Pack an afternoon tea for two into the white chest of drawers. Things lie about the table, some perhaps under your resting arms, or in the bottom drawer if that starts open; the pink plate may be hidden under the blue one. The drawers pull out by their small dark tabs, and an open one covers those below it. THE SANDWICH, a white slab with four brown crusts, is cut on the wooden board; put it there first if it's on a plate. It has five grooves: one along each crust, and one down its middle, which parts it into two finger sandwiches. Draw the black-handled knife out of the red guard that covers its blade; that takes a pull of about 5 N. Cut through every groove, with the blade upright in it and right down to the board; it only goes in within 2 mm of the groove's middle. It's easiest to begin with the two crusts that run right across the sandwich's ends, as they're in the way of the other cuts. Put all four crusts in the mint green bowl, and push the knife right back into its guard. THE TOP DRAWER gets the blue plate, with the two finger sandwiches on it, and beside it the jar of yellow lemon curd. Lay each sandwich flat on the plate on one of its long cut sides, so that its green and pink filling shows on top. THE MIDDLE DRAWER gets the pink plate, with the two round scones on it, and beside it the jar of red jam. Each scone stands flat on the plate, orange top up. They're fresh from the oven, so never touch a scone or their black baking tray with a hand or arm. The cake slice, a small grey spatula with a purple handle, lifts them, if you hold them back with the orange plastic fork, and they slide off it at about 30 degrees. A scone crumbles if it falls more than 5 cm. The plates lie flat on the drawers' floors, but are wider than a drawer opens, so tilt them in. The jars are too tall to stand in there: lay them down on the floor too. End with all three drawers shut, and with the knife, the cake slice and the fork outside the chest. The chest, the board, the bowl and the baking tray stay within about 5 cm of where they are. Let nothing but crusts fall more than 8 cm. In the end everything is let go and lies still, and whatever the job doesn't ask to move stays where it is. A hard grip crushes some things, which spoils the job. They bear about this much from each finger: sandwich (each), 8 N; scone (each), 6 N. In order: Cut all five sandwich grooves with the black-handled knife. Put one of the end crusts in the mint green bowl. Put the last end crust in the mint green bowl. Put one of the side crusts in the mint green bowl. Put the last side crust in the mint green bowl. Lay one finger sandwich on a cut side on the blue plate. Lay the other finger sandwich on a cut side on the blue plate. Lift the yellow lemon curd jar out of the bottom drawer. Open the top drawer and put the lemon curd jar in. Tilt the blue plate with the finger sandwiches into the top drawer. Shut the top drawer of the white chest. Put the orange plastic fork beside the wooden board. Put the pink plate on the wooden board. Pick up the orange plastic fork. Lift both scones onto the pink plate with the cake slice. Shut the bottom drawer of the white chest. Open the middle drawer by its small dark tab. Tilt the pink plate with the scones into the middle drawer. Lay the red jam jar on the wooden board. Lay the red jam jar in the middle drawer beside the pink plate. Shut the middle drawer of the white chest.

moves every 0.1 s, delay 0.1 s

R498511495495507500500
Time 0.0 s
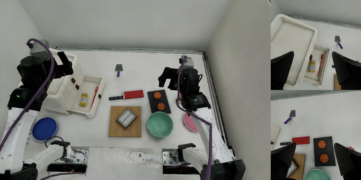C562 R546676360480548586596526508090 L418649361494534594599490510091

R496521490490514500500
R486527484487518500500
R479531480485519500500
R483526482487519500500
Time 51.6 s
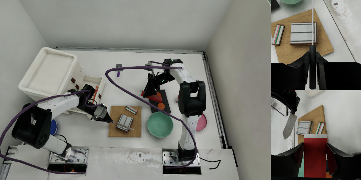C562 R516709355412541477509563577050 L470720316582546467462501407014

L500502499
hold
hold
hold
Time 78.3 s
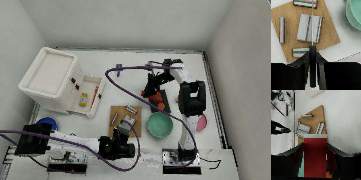C562 R516709355412541477509563577050 L491722301528562573593501464014

hold
hold
hold
L501495497497506501490
L503489496496512501490
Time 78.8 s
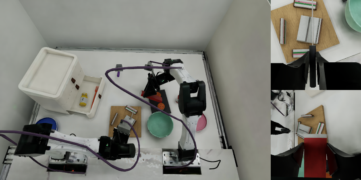C562 R516709355412541477509563577050 L491722301528561574593500464014

L505482495495517500490
L507479494494520498490
L502494497494516501490
L497509498495511504490
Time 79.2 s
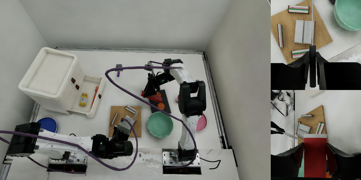C562 R516709355412541477509563577050 L494714300539561569588496453014

L493522498496507507490
L490527497496505507490
L491526498497503506490
L491526500497502506490
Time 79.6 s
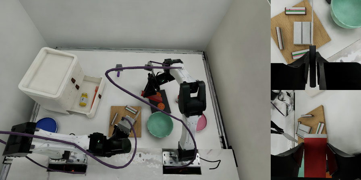C562 R516709355412541477509563577050 L494714300542562566586497448014

L491525500497501506490
L491523500497501505490
L492520500497501504490
L492518500497501504490
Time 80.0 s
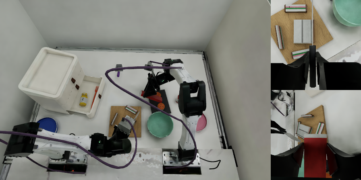C562 R516709355412541477509563577050 L493717300541563566586498448014

L493516500497501504490
L493516500497501504490
L493516500497501504490
L493515499497502504490
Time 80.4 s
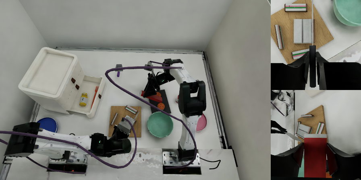C562 R516709355412541477509563577050 L493718300540564566586498449014

L496509498498502503490
L499504498
hold
hold
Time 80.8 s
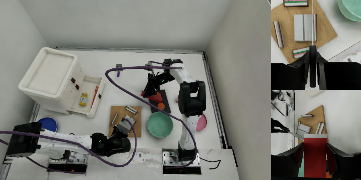C562 R516709355412541477509563577050 L491721300539566564585500447014

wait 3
L500501500
L500503500
L500505500500499500490
L500505500
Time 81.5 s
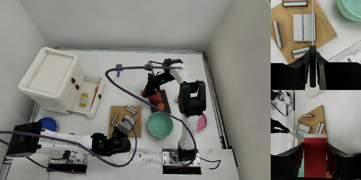C562 R516709355412541477509563577050 L491722300539567563585500447014

L500504500
hold
hold
hold
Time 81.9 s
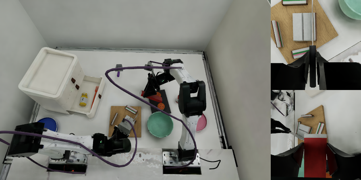C562 R516709355412541477509563577050 L491723300539567563585501447014

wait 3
L500501500
L500503500
L500504500
L500505501
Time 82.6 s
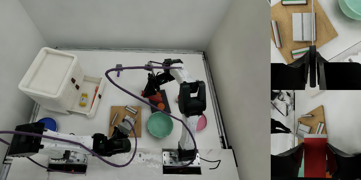C562 R516709355412541477509563577050 L491724300539567563585500447014

L501505501
L501504501
L501508501
L501511501
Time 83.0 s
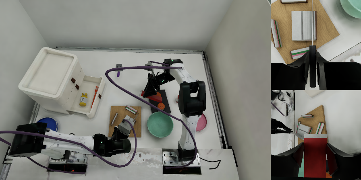C562 R516709355412541477509563577050 L491726300539567563585500447014

L501511501
L501510501
L501509500
L500511500
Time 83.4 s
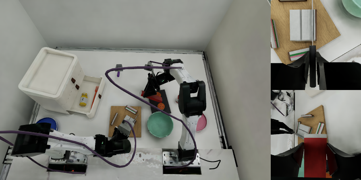C562 R516709355412541477509563577050 L491728300539566564585500448014

L500510500
L501506500
L501503500
hold
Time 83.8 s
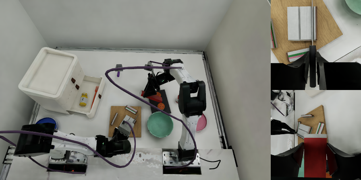C562 R516709355412541477509563577050 L491731300539566564585500448014

L500500500
L499498499
hold
hold
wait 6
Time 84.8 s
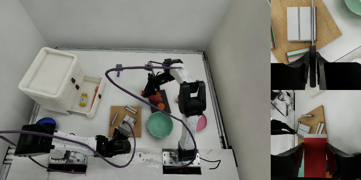C562 R516709355412541477509563577050 L491731300539566564585500448014

hold
hold
L502499500
L502499500
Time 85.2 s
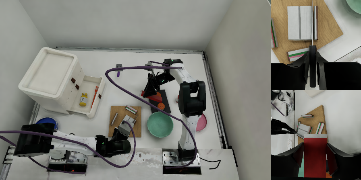C562 R516709355412541477509563577050 L491731300538567564585501448014

L502499500
L503499500
L505502497500499501490
L507505493500499503490
L514504490500500502490
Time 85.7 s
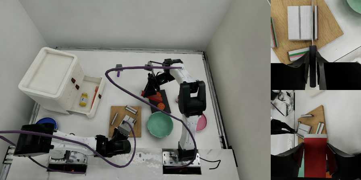C562 R516709355412541477509563577050 L491731300538567564586501448014

L518504489
L514504491
L508504495
L496492500501499501490
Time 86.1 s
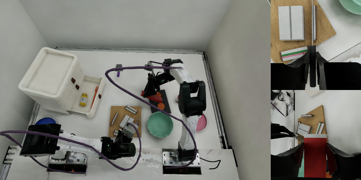C562 R516709355412541477509563577050 L495731297537568563585502448014

L487480503501499503490
L489467503501500502490
L496455503501501499490
L494462508501502496490
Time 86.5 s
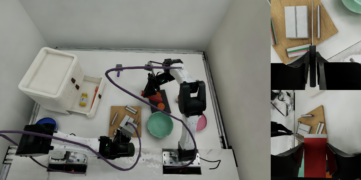C562 R516709355412541477509563577050 L493726297536569563585504448014

L487476512501502497490
L479490516501502499490
L478500515501502500490
L482510510501502502490
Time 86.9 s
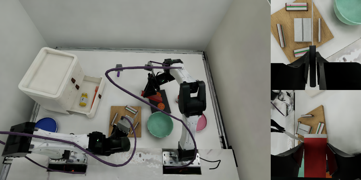C562 R516709355412541477509563577050 L492715300541566563585497448014

L488513506501502502490
L494513505
L496512505
L497511506501500499490
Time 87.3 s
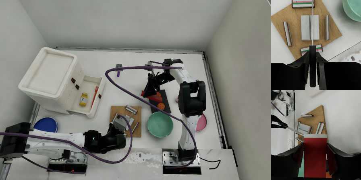C562 R516709355412541477509563577050 L486718302539567563585500448014

L497510506
L498509506
L499507505
L500505504
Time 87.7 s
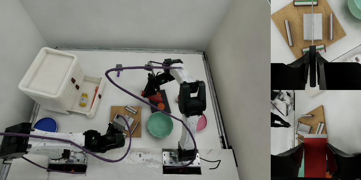C562 R516709355412541477509563577050 L484721303537568564586501448014

L502502503
L502502503
L501502502
L501503502
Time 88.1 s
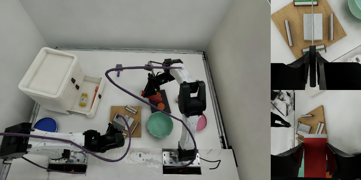C562 R516709355412541477509563577050 L484721303538567564586501448014

L501502502
L502501502
L502499501
hold
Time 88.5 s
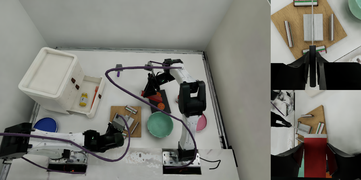C562 R516709355412541477509563577050 L484721304539566564585500448014

hold
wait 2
L499503500
L499506500499499501490
L499508500
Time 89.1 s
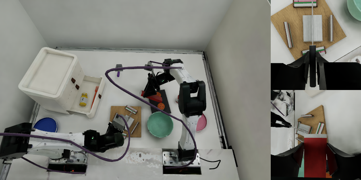C562 R516709355412541477509563577050 L485721304540566564585500448014

L500509500
L500509500
L500508500
L500506500
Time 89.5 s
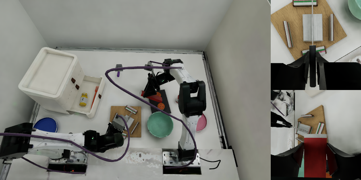C562 R516709355412541477509563577050 L484722304540566564585499448014

L500505500
L499505500
L499505500
L499503500
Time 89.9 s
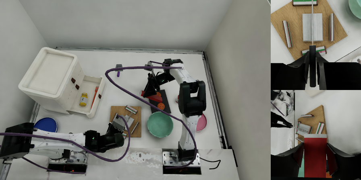C562 R516709355412541477509563577050 L485723304539566564585500448014

hold
hold
hold
L500502500
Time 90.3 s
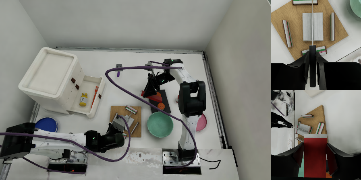C562 R516709355412541477509563577050 L484724304539567564585500448014

L500504500
L500506500
L501506500
L501505500
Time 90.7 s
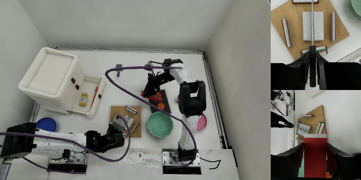C562 R516709355412541477509563577050 L484725304538567564586500448014

L502504500
L502508500
L502511500
L501511500
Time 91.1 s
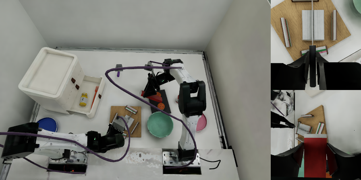C562 R516709355412541477509563577050 L484727304538567564586500448014

L500511500
L499511499
L500510500
L502508500
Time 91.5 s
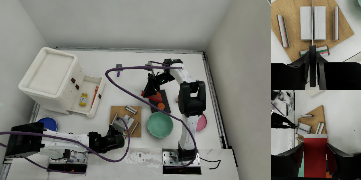C562 R516709355412541477509563577050 L484731304538567564586501448014

L502505500
L500505500
L498505499
L498503499
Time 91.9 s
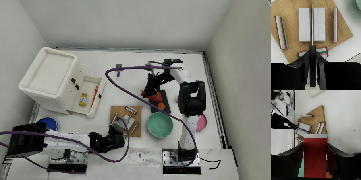C562 R516709355412541477509563577050 L485731304539566564586499449014

L497502498
L497501498
L497502498
L497502498
L497502498
L497502498
L497502498
L497502499
L497501499
L497502499
L497501499
L498501499
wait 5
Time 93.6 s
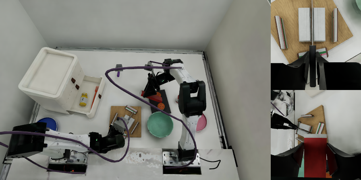C562 R516709355412541477509563577050 L485731304539566564586499449014

L495500497498500502490
L491499496497500504490
L487499498497500503490
L486499501
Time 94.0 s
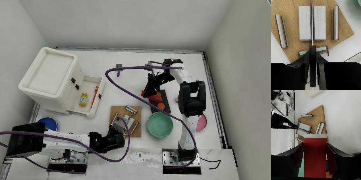C562 R516709355412541477509563577050 L484731303538568563585500448014

L490499503
L493501504
L496494501502499501490
L497488499502499503490
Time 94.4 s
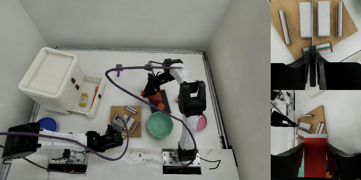C562 R516709355412541477509563577050 L481731303537570561585500448014

L497479499502500503490
L499470501
L509460503503499495490
L520451504504499489490
